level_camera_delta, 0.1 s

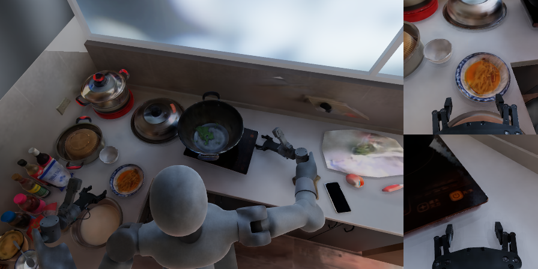R 308 1214 706, -67 41 62, 68 0 73, 69. L -506 1048 359, 23 60 77, 96 0 -29, 70. Camera 1235, -2 85 53, 100 3 0

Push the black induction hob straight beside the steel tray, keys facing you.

R492486491503501503501
